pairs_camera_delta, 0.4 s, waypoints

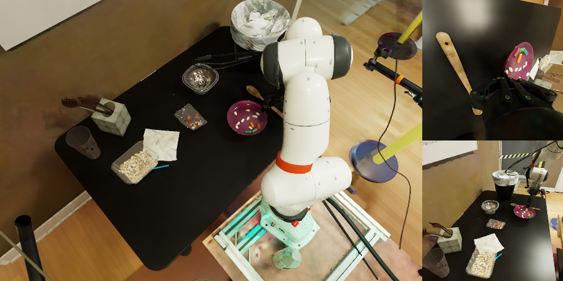R 250 -149 1285, -53 62 58, -69 8 -72, 5. Camera 1152, 0 -46 -89

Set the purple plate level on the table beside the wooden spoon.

position x=+5 y=+4 z=+55 rotation rx=-1.4 ry=-1.3 rz=-0.6 grip=-5
